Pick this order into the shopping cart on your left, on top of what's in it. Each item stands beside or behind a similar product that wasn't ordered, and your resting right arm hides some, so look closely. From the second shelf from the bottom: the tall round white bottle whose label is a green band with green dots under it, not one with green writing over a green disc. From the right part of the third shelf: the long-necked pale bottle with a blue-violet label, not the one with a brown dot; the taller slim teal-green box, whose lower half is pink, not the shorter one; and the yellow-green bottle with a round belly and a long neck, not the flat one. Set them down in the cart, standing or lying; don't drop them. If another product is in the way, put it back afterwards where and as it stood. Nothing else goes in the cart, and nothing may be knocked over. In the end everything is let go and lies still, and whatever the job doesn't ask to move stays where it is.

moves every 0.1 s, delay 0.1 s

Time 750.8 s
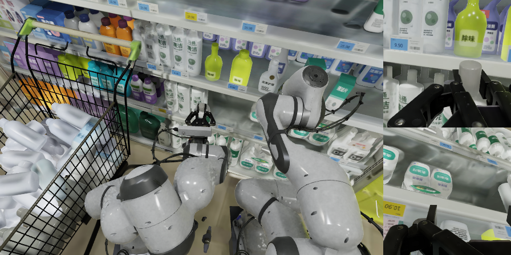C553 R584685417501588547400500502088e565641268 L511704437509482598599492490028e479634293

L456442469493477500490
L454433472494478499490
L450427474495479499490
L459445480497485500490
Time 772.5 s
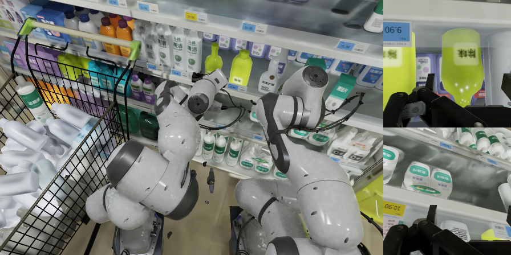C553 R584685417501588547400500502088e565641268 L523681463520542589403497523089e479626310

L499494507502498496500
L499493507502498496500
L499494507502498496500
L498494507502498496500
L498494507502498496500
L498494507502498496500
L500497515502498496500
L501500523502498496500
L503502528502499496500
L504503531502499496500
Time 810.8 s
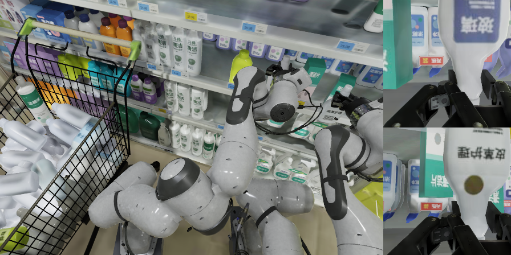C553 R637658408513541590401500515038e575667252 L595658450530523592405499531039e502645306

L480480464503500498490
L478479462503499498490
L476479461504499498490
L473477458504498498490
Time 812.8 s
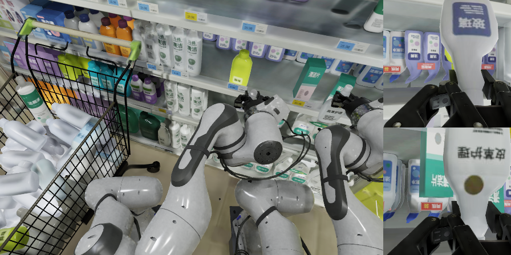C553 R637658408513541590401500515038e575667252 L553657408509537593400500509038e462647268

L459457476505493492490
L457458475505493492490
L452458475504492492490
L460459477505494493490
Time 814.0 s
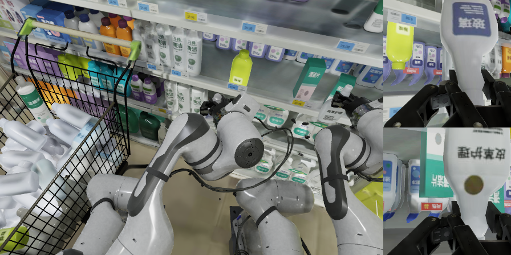C553 R637658408514541590401500515038e575667252 L519650395487546588401501485038e444657259

L460463479505495493490
L457464479505495493490
L452464479505494493490
L459465481506496493490
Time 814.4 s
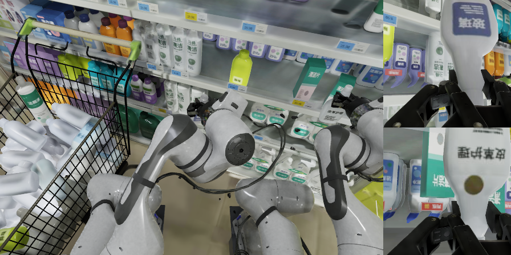C553 R637658408514541590401502515038e575667252 L508647391481550585403501478038e441661257

L458465481506496494490
L455466481506495495490
L450465481506494495490
R499499501 L459466484507495495490e483521493
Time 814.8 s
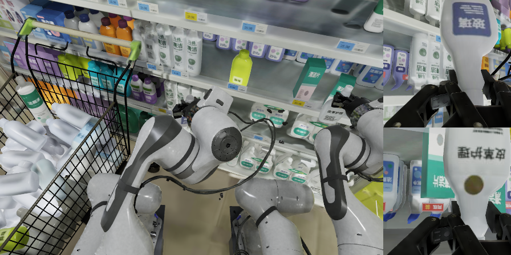C553 R638659408514541590401501515038e575667252 L496645388476553581404501471038e438664256

R499499501 L458467484507495495490e481520495
R499499500 L456468484506495495490
L451469484505494495490
R499499499 L460470486506496495490
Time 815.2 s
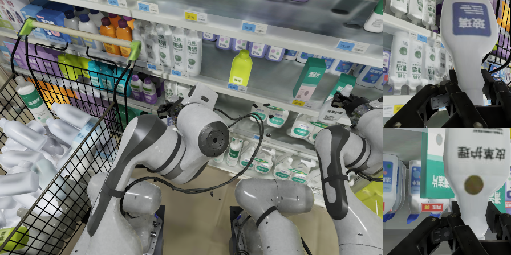C553 R637659408514541590401500515038e576667252 L484643385470555578407500464038e435666255

R499499499 L459469486507496495490e483518496
R499499499 L456469485507495495490e483518496
L451470485506495496490
L460472486506496495490
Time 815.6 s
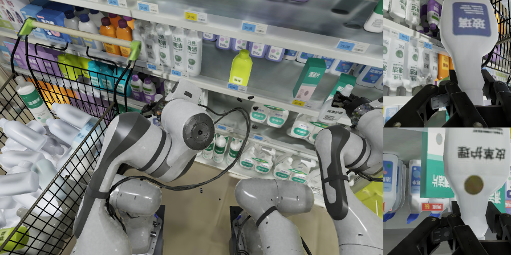C553 R637658408514541590401500515038e576667252 L472641383465557574409499458038e432667255

L459472487506496495490
L456472487507496496490e485516497
L450471487507495497490e485516497
L459472488507496496490
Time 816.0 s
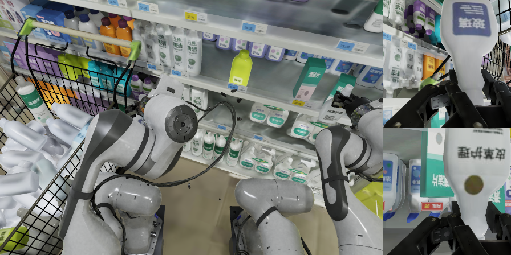C553 R637658408514541590401500515038e576667252 L460639382460559570412498452038e429668255

R493500503 L459474489506497496490
R488499504 L457475490506496496490
R482498506499501500490 L451474490506495497490
R482498506 L459475490507496497490e487514498
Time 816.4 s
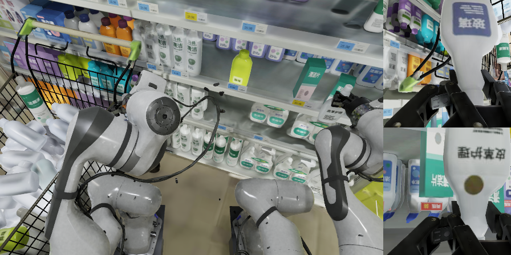C553 R637658409513541590401500515038e576667252 L448638381456561566415497447038e427669256

R472497509498503500490 L457476490507495497490e488515498
R464497511498504501490 L455476490508495497490
R456496514497505501490 L450477491507495497490
R464499511497505500490 L459478492508497497490
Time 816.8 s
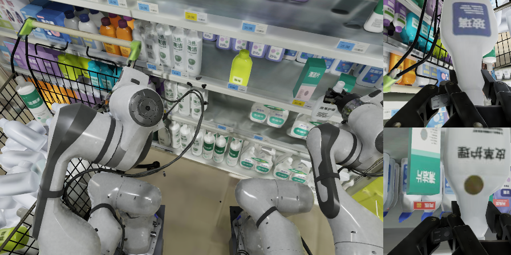C553 R629656411514542590401500515038e574666252 L436636380451562561420495441038e425669256

R464501511498506500490 L457480492508496497490
R465502512498507501490 L455481492508495497490
R461501514498507501490 L449483492508494498490e496517495
R470502513498507501490 L457484493508495498490e496516496
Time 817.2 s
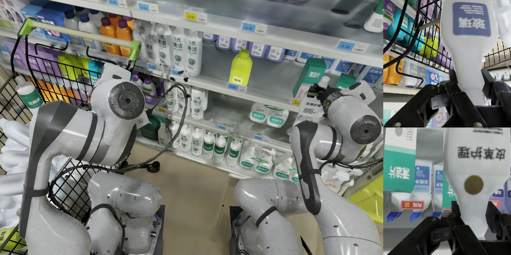C553 R616654415516544588402500518038e571664253 L424636380448563558423495436038e423670256

R470503515499507500490 L456486493508495498490
R470504517499507500490 L454488494508495498490
R466503520499508500490 L449489494508494499490
R474503518500507500490 L457489494509496499490
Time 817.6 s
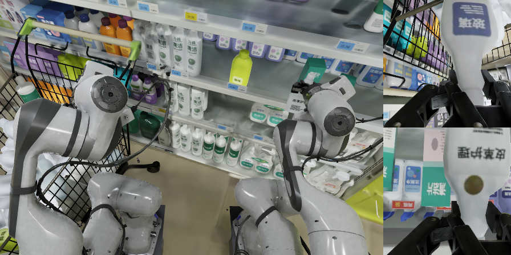C553 R604653418520546587402501522038e566662254 L412636380444563554428494431038e423670256

R474504521501507500490 L457491495509496499490
R474505524502507500490 L456492496510496499490
R469505527503507500490 L451494497511495499490
R477506524502507500490 L459492498511497499490e511521491
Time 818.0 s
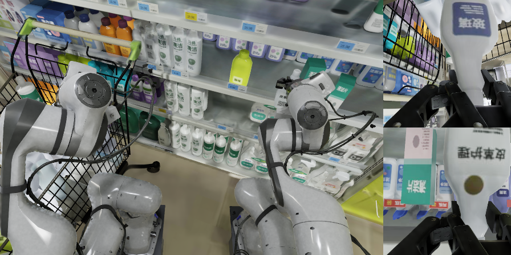C553 R592652422524545586403502526038e562658256 L399638379440564548433493426038e423671256

R479507529503507499490 L460495500512497500490e514522490
R481508533503507499490e466465531 L458496501512496501490
R487507531503506500490e470467529 L464494500512497501490
R493507535503505500490 L466496500512497501490
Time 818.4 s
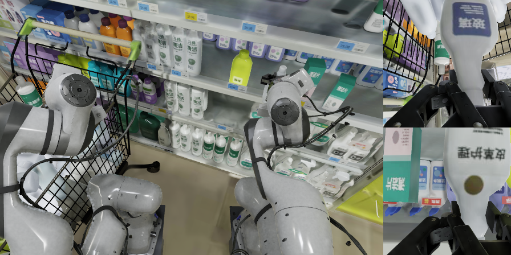C553 R582653428528542586405502530038e556653260 L388642380437564545438494422038e425672255

R500505539503504499490 L468496501513498501490e515520491
R510502546502504499490 L464501502514497501490e518521490
R519502553500504499490 L460505503514496501490
R525501555499504500490 L460506501514496501490
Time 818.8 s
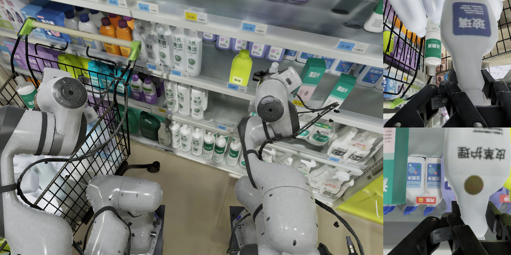C553 R579654435530539587405501532038e550645268 L378647381435563542442494419038e428673254

R527503557 L461508503515495501490e522517492
R527504558 L463510505516495501490e523515493
R525505555 L466509505516495501490
R524511549 L467510504515495501490
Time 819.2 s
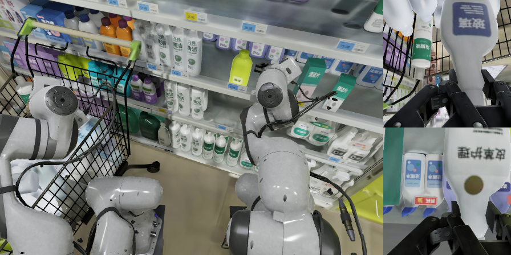C553 R583655448532539586406502533038e546633282 L366655381432561540447496415038e433673253

R522517543501501501490 L468509505515495501490e523502497
R519523532 L468512508515494500490e522496499
R517527522 L468515508515494500490
R515527514502502500490 L468515508515493500490
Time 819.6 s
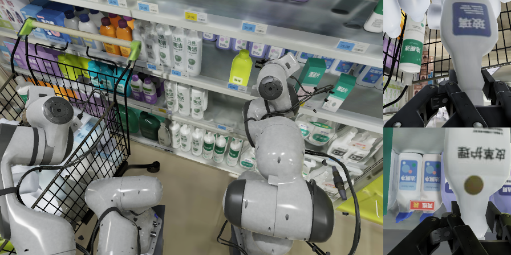C553 R585660457531540586406502533038e543626295 L357664382430560538452499412038e438673253

R514521508503502500490 L474508508514495500490e515489503
R514519504503502500490 L480505508514496500490e513489503
R514516501502503501490 L484502507513496500490
R514514499502503501490 L485500506513496500490
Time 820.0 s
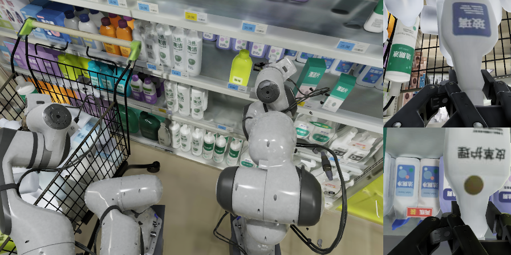C553 R585665460531539587405503533038e540624301 L350674383428560535457502410038e441668254

R514511499502502501490 L487497506513497500490
R514509499502502501490 L490494506513498500490
R514508499502502501490 L491491506513499500490
R514508500502502501490 L493489505513499500490
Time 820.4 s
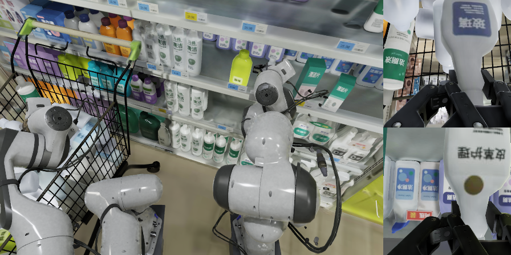C553 R585668460531539587405503533038e538625303 L347679384427560533460502408038e442664256

R514508500502502501490 L492492505513499500490e504503499
R514508500502503501490 L492495505513499499490e504503499
R515508500502503502490 L493498505512498498490
R515506500502503502490 L494499504512498498490
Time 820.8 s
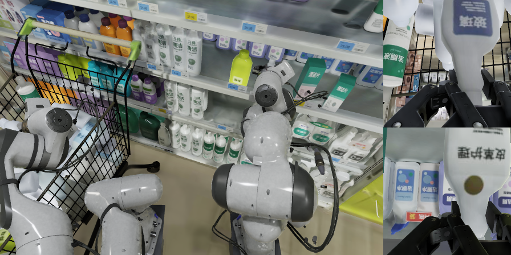C553 R585669460531539587405504532038e538625303 L345678384426558534460503408038e442663256

R515505499503502502490 L496499504511499497490
R515504499503502501490 L497499503511499497490
R515504500502502501490 L498500503510499496490
R515504500502503501490 L498499503510499496490
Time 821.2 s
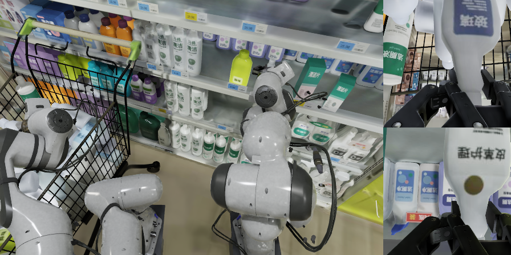C553 R585669460531538587405503532038e537625304 L345678385425557534461504408038e442663256

R514503500502503502490 L498499503510499496490
R514503500502503502490 L498499503510499496490
R515502500502503502490 L498499503510499496490
R515502500502503501490 L498499503510499496490
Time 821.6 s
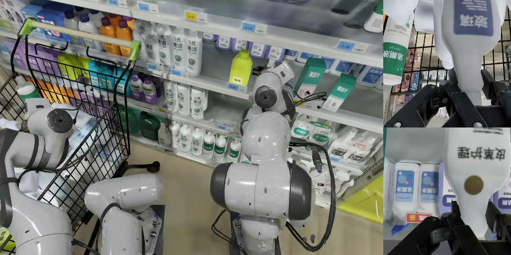C553 R585670460531539587405503532038e537625304 L344678385425557534461504408038e442663256

R515502500502503501490 L499500503509500497490
R515502500502503501490 L501500504507500497490
R515502500502503502490 L503501504505501498490
R515501499502503502490 L504501504503501499490
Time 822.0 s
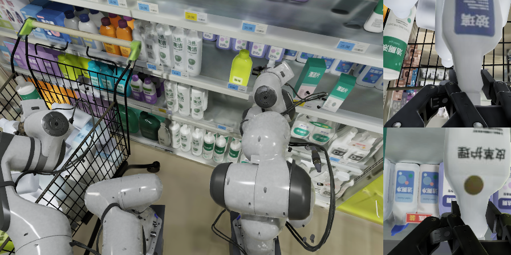C553 R585670460531539587406503533038e537625304 L343678384426556537462510408038e443663256

R513502499502502502490 L505501504503501499490
R511502500 L505501504
R510502500 L505501504
R510502500 L505501504
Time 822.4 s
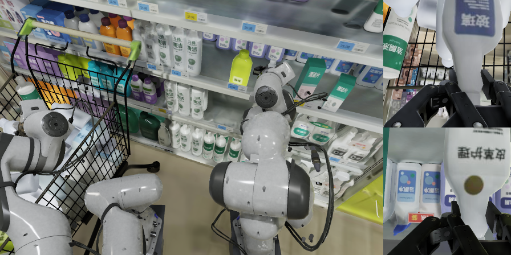C553 R586670460532538587406503533038e536625305 L343678385426556537463512408038e443663256

R511502500 L505501503
R511502500 L505501503
R510502500 L505501503
R507502500 L505501503
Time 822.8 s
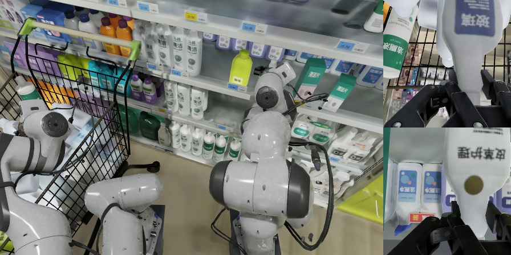C553 R587670460532538587406502534038e536625305 L343678385426556537463512408038e443663256

R506501499 L505501503
R505501499 L505501502
R504501499 L504500502
R504501499 L503500501
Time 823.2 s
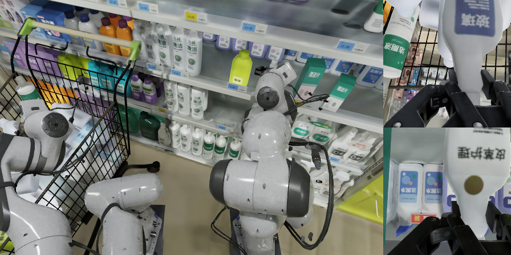C553 R588670460532538587406502534038e537624306 L343678385426556538462513408038e443663256

R504501500 L502499499
R504501500 L500497497
R503501500 L497494495
L495487494
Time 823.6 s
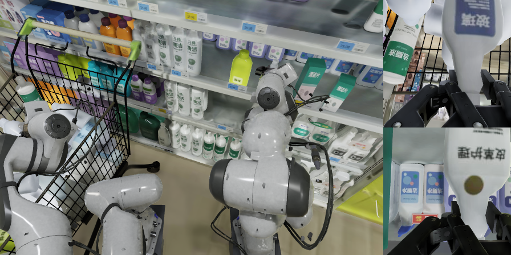C553 R589670460532538587406501534038e536624306 L345682387428558539462515409038e442663256

L494481494499499503490
L493479494500499504490
R500500500 L500500500500500500490
hold
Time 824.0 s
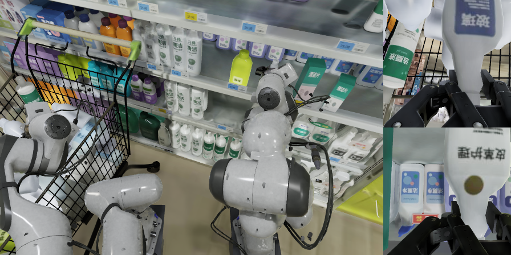C553 R589670460532537587406501535038e536624306 L346684387429559539462515409038e442663256

L499498500
L496488499
L493480498500500504490
L492478497500500505490
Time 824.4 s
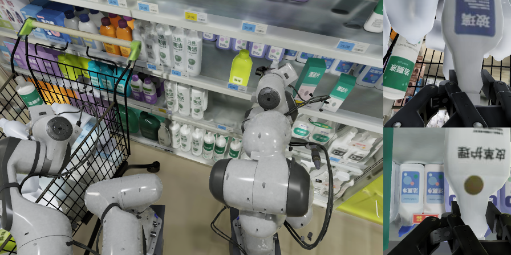C553 R589670460532537587406500535038e536624306 L348689388432561539462516409038e442664256

L492478497500500505490
L494482496500500503490
L497487496499500501490
L499492495498501499490
L501494495497501498490
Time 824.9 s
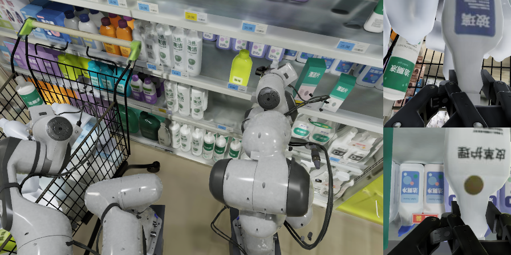C553 R589670460532537587406501534038e536624306 L348690388432562539462517409038e442664256

L499492494497501498490
L498491493496501498490
L497490493496502498490
L497489494496502499490
